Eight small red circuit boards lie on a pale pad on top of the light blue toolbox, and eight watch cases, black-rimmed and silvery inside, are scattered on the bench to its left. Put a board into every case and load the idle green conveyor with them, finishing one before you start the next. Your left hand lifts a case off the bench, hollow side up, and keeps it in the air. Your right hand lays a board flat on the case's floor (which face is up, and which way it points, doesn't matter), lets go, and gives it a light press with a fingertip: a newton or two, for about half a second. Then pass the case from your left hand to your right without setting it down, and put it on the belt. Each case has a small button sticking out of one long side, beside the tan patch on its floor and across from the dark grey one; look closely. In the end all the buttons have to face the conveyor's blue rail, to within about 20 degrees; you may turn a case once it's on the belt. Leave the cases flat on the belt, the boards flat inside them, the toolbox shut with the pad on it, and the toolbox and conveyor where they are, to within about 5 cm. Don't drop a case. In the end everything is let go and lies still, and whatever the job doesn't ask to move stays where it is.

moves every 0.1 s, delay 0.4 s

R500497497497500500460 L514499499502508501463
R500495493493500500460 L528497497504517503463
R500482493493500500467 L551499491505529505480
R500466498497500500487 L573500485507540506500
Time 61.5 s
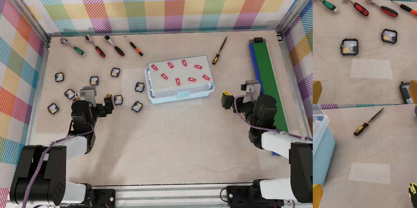C569 R578714341482544588598510515093 L434715336503547588600493501094

R500454503500500500493 L581502483508543505500
R500453503 L579504482507541504500
R500461500497501500500 L566506486505531503500
R501467498494502500500 L555507489504522502500
R488479496486503501500 L541504494503513501500
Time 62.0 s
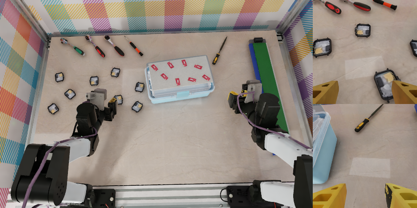C569 R578710338482548586598511514041 L447717334523547585597496476057

R476488494479504501500 L531501498503508500500
R459493494473502501500 L519493504505504499500
R451499493469502499500 L510489508506501498500
R450506494466503496500 L505488510506500498500
R451508491465503494500 L505488510506500498500
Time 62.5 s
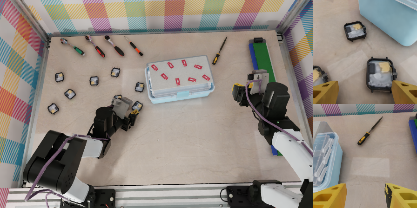C569 R577696339483552583598511513041 L468724327547551572584498446057

R455506491468503491500 L504489510505500498500
R459503491470503490500 L504489510505500498500
R464502490474503488500 L504490508504500499500
R467503490476502487500 L503493505503500499500
R471504489478502486500 L502497502
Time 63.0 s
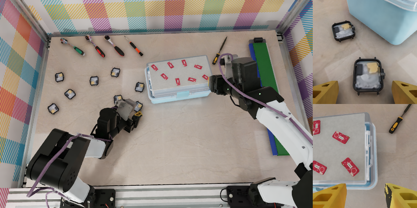C569 R552691342479576562598514515041 L471724326549550571583498444057

R473504491480502486500
R473508493484502488500
R473512494487502490500
R478514495491502493500
R483513498494502495500
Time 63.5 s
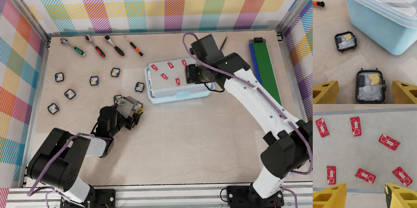C569 R532689345486590542598508515041 L472722329550546573583500444057

R494509496496502495500
R501505496497503496500
R505503494497503496500
R504502495497502496500
R504502495498502496500
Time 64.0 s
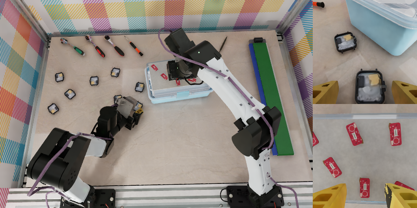C569 R519691347490593534598505517041 L472722329550546573583500444057

R504503496498502496500
R503505496498501497500
R502504497498501498500
R501503498
hold
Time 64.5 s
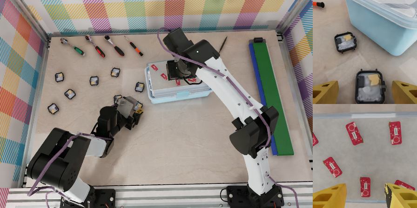C569 R519691347491594533599504515041 L472722329550546573583500444057

hold
hold
hold
R498505495496499499500 L502505499498500501500
R498511490492499498500 L504509498497500502500
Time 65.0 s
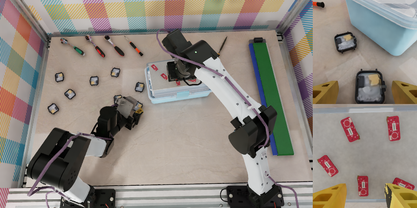C569 R520692346494595532599502514041 L472722329550546573583500444057

R497515492493499498500 L504512498496500502500
R497519494494499498500 L502514498496500502500
R498516496495500499500 L499513498496500502500
R499515497496500499500 L498512498497500501500
R500515496496500499500 L498510498497500501500
R501514495496500499500 L498509498
R501513495496500500500 L498504500
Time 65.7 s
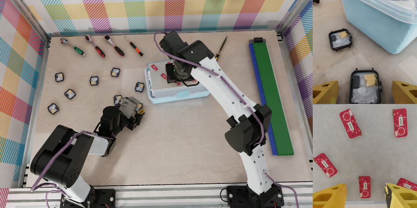C569 R519695345496596528599500514041 L474724328550549572582499443057

R500511496497499500500 L498502500
R499508497 L498502500
R499507497 L498502499
R499506497 L498502499
R499506497 L498502499
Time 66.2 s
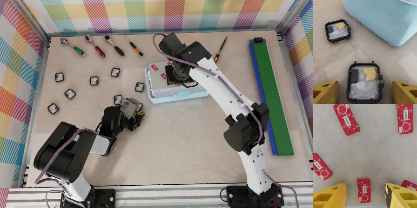C569 R519698344498597525599498514041 L474727328549551570582499443057

R499504498 L498502499
R498504498 L498502499
R499504499 L499502499
R499504499 L499502499
R499504499 L499502499
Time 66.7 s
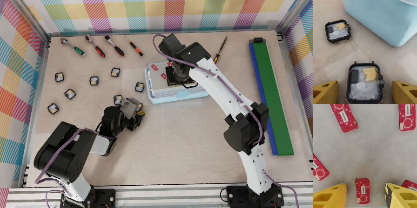C569 R520699344499597525599498514041 L474727328549551570582499443057

R499503499 L499502499
R499503499 L500502498
R499503499 L499502498
R499503499 L499502499
R499503499 L499502499
R499503499498500500460 L500502498499500501460
R499503499498500500460 L499502498499500501460
R501503499499500499483 L499502498499500501462
R501503500499500499489 L499502499499500501464
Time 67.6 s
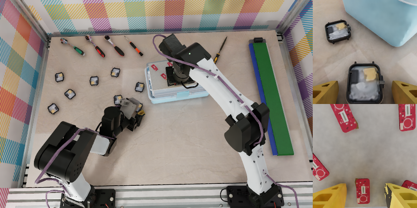C569 R520699344498597525599498514041 L474727328549551571582499443057

R501503501499500499489 L500502498499500501464
R501502501499500499489 L500502498499500501464
R500502501 L499502499
R501502501 L498502499
R501493500501501501490 L497499495496500502490
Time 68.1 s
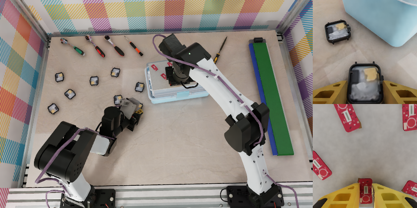C569 R519699344497597524599499514013 L474727328550551570582499443037

R501483499503502502490 L497496491493500503490
R501472495503507506490 L502485484493503503490
R501462491503512510490 L507473479495506502490
R503462477498525515490 L520466466499513500490
R506462462493535519490 L531464454501518499490
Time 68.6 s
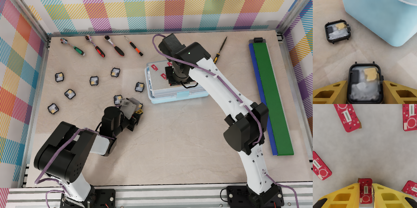C569 R519699344497597524599499514013 L474727328549552570582498443037

R512465446487545520490 L542470444501522499490
R514467440485551520490 L548474442500524498490
R514469439483553519490 L555474449501524498490
R513472439482554517490 L559473455501524497490
R513475441482553515490 L562471465502522497490
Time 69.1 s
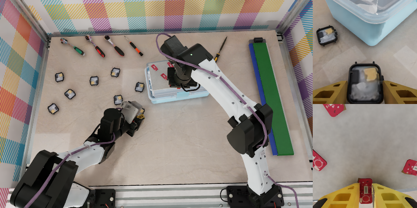C569 R520699337495598517599506492013 L478717317554556563577499436037

R513477441482553514490 L566463477504520494490
R511479448484548512490 L560462486504516493490
R507479456487543511490 L552470489503513494490
R497483468493532510490 L537476492502509495490
R490488474496524508490 L530478494502507495490
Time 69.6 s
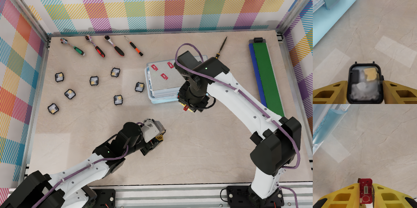C569 R525697312488599495576507435013 L499711298570558542553498415037

R486490482500513507490 L520480498502504495490
R484490486503506506490 L516481500502503494490
R488486491504503506490 L512483502502502494490
R493484495505503506490 L512483502503502494490
R497482498505503506490 L512483502503502494490
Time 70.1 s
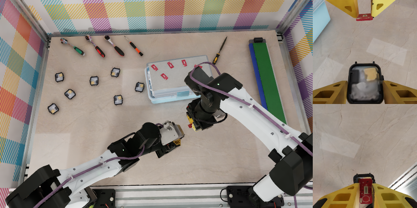C569 R527697297480597484543494410013 L514706293576556533540499408037

R499483498505502505490 L512482502503502494490
R499482497504502505490 L511483502503502494490
R499482497504502505490 L509485502502502495490
R499483497504502505490 L506490501502501496490
R499487497503501504490 L505493500501501497490
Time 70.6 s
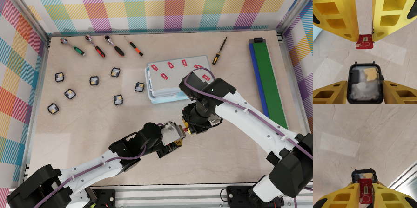C569 R523699295479596484541494409013 L514705293576556532540499408037

R499493498 L503495499
L502497499
L501498500
hold
hold
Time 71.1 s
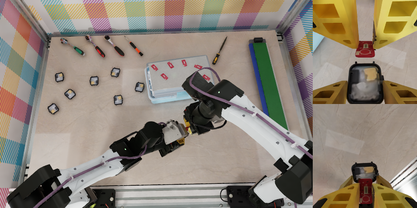C569 R523694294475596488539499408013 L517702294579553532539499408037

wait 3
R497504502501500500490
R493508503503500501490
R491513501503499501490
R490516500503499501490
R492513501
R494511502
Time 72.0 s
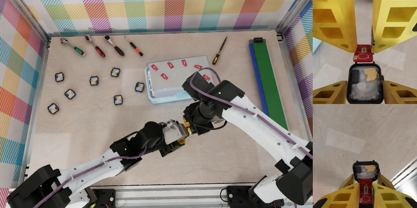C569 R523694294474596488539500408013 L517701294579552532538499408037

R497508503
R499507502501501499490
R500504502
R500503502
R501502502
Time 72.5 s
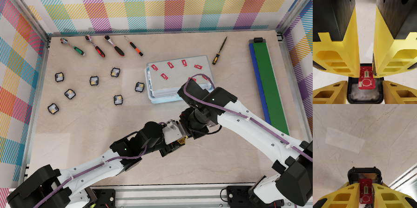C569 R520700292473596489541501409013 L517701294579552532538499408037

R501502502
R501502502
R501502502
R501502502
R502502502
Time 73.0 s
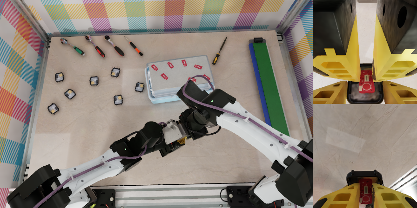C569 R519701292473596489541501409013 L517701294579552532538499408037

R502502502
R502502502
R502502502
R501501501
R501501501
R501501501
R501501501
R501501501
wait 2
R502501498499499499514
R503501495497499499506
R506495493493499498500
R508487490489499498500
R506485494488499499500
R502483498488499501500
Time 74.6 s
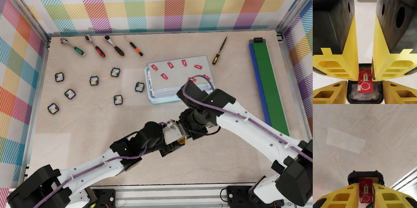C569 R520701292473596490540501409018 L517701294579552532538499408037

R501487496490499502500
R500489492492499503500
R498492489493499503489
R495494490495499504489
R494497490495499504495
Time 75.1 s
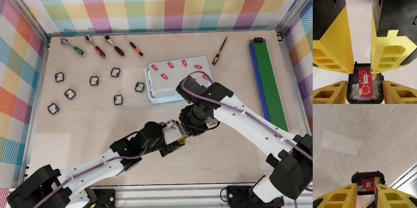C569 R521700294477596484539494408018 L517701294579552532538499408037

R493500490495499504500
R493502492496499504500
R492505492496499504500
R491509491496499503500
R491513489495499503500
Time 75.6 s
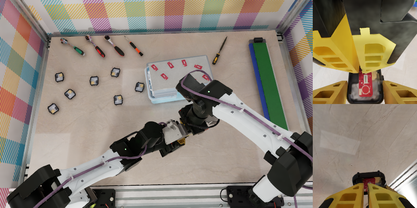C569 R521700294477596482539493408003 L517701294579552532538499408037

R492510490495499503500
R493507491495499503500 L502496501
R495504492495500502500 L503494502502500497490
R495504492495500502500 L503493503502500497490
R497501491495500502500 L503494503502500497490
